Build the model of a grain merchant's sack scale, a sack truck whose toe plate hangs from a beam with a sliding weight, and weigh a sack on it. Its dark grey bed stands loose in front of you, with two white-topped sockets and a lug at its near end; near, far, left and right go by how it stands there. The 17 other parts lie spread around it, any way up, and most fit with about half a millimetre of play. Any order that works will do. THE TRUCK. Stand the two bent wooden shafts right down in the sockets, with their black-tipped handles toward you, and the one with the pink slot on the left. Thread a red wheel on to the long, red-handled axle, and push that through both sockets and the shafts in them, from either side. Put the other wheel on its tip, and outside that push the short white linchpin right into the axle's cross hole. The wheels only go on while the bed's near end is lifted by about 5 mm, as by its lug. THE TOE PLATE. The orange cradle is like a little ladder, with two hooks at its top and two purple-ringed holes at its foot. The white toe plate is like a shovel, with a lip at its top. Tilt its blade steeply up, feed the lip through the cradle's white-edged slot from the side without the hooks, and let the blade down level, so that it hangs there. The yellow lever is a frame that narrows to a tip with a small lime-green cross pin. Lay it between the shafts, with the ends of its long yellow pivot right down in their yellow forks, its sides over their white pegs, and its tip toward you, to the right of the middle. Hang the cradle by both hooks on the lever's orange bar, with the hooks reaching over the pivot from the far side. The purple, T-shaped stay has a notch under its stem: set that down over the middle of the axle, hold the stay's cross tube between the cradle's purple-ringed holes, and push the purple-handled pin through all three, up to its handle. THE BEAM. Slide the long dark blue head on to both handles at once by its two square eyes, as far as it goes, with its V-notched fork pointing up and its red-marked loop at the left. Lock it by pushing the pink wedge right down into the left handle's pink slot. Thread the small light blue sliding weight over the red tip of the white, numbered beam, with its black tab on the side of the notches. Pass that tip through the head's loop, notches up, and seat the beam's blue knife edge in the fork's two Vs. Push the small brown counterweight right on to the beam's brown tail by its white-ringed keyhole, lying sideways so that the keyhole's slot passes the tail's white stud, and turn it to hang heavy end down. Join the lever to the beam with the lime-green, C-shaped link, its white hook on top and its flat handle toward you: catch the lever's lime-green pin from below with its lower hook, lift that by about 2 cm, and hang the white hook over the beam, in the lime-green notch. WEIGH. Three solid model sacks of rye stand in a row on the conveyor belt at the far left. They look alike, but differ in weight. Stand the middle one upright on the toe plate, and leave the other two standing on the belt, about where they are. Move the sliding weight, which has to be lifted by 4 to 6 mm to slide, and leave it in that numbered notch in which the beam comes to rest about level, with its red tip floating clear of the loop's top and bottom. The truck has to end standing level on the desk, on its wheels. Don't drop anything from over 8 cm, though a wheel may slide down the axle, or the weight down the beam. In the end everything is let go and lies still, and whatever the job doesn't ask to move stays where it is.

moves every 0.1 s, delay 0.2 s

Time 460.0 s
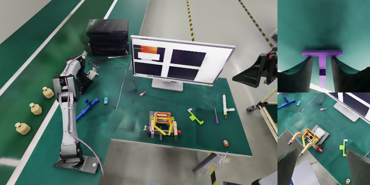C553 R592604347438547562577523560087 L400718411498600496575499434032

L498496496
L499496496
L500496498
L501496499
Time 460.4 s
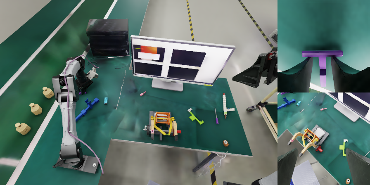C553 R592604347438547562577523560087 L400718410498600496575499433032

L501496500
L501496500
L501497501
L501497501
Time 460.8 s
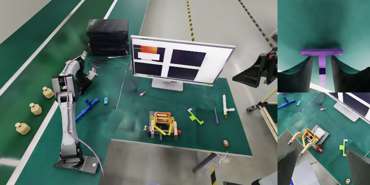C553 R593604347438547562577523560087 L399718410498600495575498433032

L501497501
L501497501
L501497501
L501498501
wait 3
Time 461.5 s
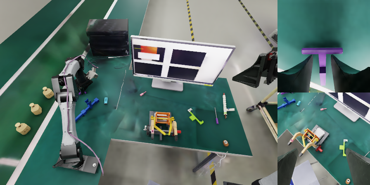C553 R593604347438547562577523560087 L399717410498600496575499433032

L501500501500500500468
L501500501500500500468
L500500501500500500487
L500500501500500500490
L500500501500500500490
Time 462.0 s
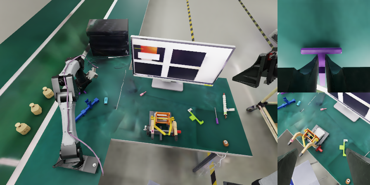C553 R593604347438547562577523560087 L399717410498600496575499433011

L500500501500500501490
hold
hold
hold
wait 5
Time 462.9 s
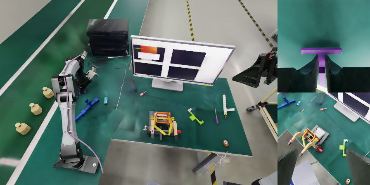C553 R593604347438547562577523560087 L399717410498600496575499433011

hold
R494505509498503503495 L501489499
R489511518496506505495 L502477499
R485520524493510507487 L511471506504497501490
R482523523492512509490 L519471513508494503490
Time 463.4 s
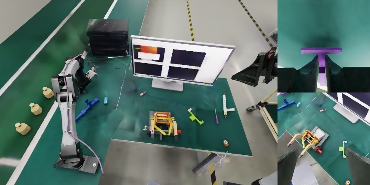C553 R591606351437546563577524559083 L399714409498600494575498433011

R484519518493513510494 L525472512508493503490
R486520514493514511490 L531471515511490504490
R485521512493515513490 L533471517514488504490
R486521510493514512494 L530475515514487504490
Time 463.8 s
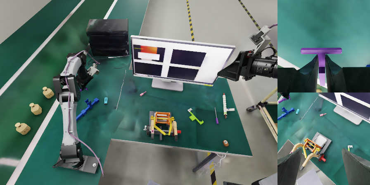C553 R585615361440544567580535549069 L406708412496600500578503437011

R487525508492514513490 L533480509512485503490
R486528508493514514490 L534485506511484502490
R488525504493513513495 L531488504510485501490
R489527501493513514492 L532486503511485500490
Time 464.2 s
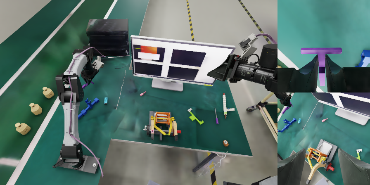C553 R580626367443541571580547537053 L418701418491598516584516449011

R489528500494514515492 L534483503513484499490
R491525497495513514495 L530484502511486498490
R492527496494513515500 L533483501512486497490
R492529497495514516500 L534483502513485496490
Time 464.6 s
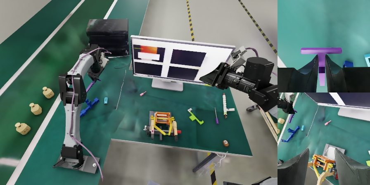C553 R575638369446537575576559526046 L430697419489595528590521462011

R494524496495512514500 L530486499511487496490
R494526495494512515500 L532484498512486495490
R494525496495513517500 L534484498513486494490
R495522495496511515500 L528486497511487494490
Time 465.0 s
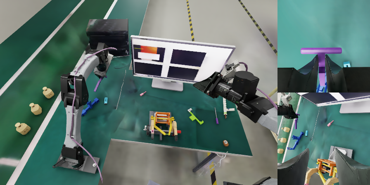C553 R572650369449533580570570515046 L441693421490591540595521476011

R495523497495511516500 L531484496511487493490
R494523500496512517500 L532484496512486491490
R494522500495511515500 L527486496511488492490
R491529506493511515500 L530484493511488491490
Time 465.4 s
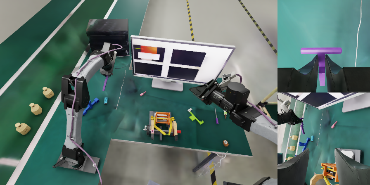C553 R569657368452525584558581509046 L452688421492586551598516490011

R487533514493511516500 L531483493512488489490
R489532513493509514500 L526486493510489491490
R487534516493509513500 L525486491509490490490
R485529522495509514500 L525486491510490489490
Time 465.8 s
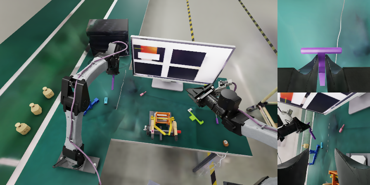C553 R565665371456520587544590502046 L464683420496579561600505500011

R483528523495508513500 L524486491509490489490
R483526522495508513500 L528483489510490487490
R483515522498507514500 L531481488511489485490
R486505517500506511500 L523486489508491488490
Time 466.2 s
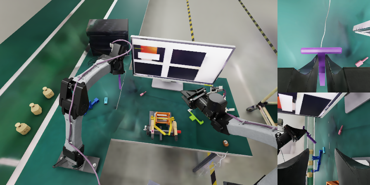C553 R561676377459520589535594495046 L472679418499574567600494508011

R492501510499504507500 L524484487508491487490
R495495505500503505500 L525483487510490485490
R495491504502502504500 L520487488508492487490
R495492504502502503500 L522485485507492486490
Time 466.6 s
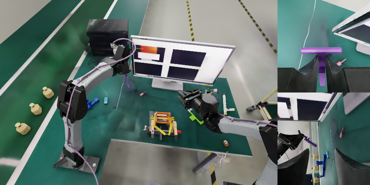C553 R559681381461519590526596491046 L482673416504566575597479514011

R495494503 L523483485508491483490
R495495503 L518488487506493487490
R496496502 L520488485506493485490
R498498502 L521487486507493482490
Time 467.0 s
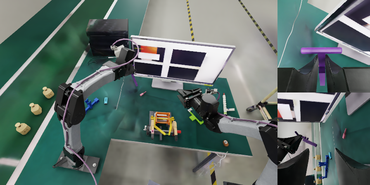C553 R558679382462516591524597492046 L492667411510557581590460517011

L527488484508493479490
L530490484508493477490
L529496486506493476490
L528502488505493476490
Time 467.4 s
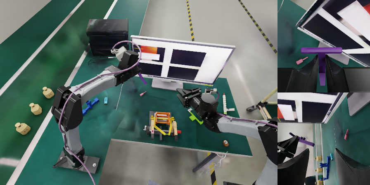C553 R558678382463516592523597493046 L502661408517546587578440516011

L528507491504494476490
L528510492504494476490
L528518493503495476490
L528528494501496477490
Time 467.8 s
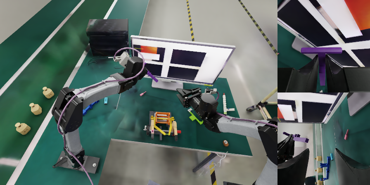C553 R557678382463516592523597493046 L511658405524534591560421514011

L528542495498497478490
L528553495497498479490
L525559494497499480490
L523560492497500480490
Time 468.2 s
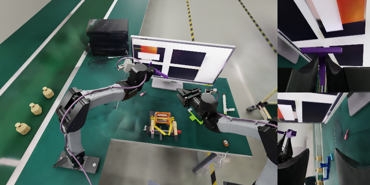C553 R557678382463516592523597493046 L523658404530517594529405508011

L519560490496500480490
L515557488496501482490
L509549489495500487490
L505544488495501490490
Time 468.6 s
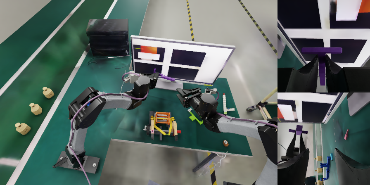C553 R557678382463516592523597493046 L530668402534506594503400505011

L503538488497501490490
L503538488497501491490
L503541489495501494490
L502536491495501497490
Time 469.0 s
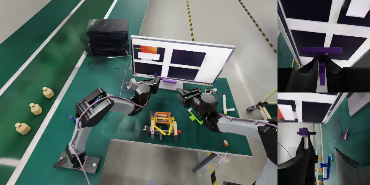C553 R557678382463516592523597493046 L531671399535501594489401505011

L500531491496501498490
L500530490497501497490
L500533489497501497490
L500536489496501498490
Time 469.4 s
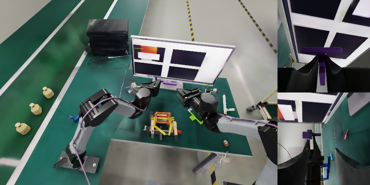C553 R557678382463516592523597493046 L532674397536498593479402505011

L499534491496501500490
L499529493496501501490
L499526494497501503490
L499525494497500503490
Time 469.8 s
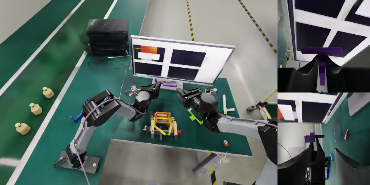C553 R557678382463516592523597493046 L532677396536496593474404506011

L499526494497500504490
L499526494496501504490
L499522496497501504490
L500511498
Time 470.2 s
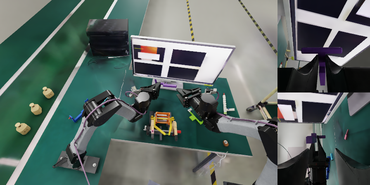C553 R557678382463516592523597493046 L532680395537498593476403508011

L501504499
hold
hold
hold
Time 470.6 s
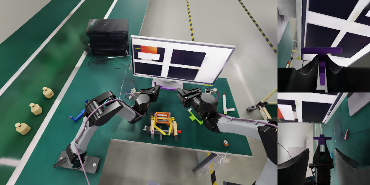C553 R557678382463516591523597493046 L532683395537500593477403509011

R496501505
R492502509
R492503509499499500500
R493505508
R494504507
R495505507
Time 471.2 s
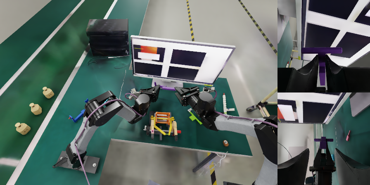C553 R555678386462515591522597494046 L532683395537500593477403509011

R497505504
R497505504
R496505504
R495506505
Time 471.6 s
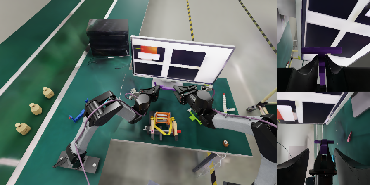C553 R553679388462515591522597494046 L532683395537500593477403509011

R496506504
R499505502
R500504501
R501503500
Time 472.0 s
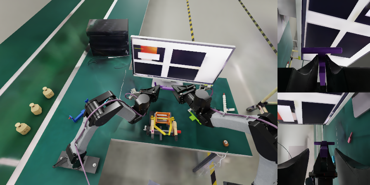C553 R552679389461515591522597494046 L532683395537500593477403509011

R501504500
R501504500
R501503500
R501502500
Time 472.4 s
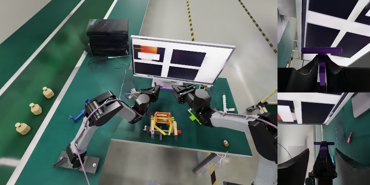C553 R552680389462515591523597493046 L532683395537500593477403509011

hold
hold
R501501500500500500460
R501501500500500500460
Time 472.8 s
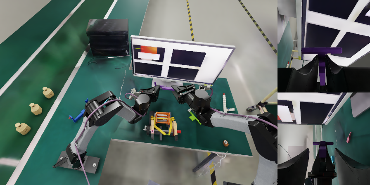C553 R552680389462516591523597493046 L532683395537500593478403509011

R501501500500500500475
R500500500500500500490
R500500500500500500490
R501500500500500500490
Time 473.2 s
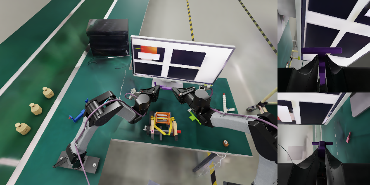C553 R552680389462516591523597492012 L532683395536500593477403509011

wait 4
L500500500500500500514
L500500500500500500514
L500500500500500500511
hold
hold
hold
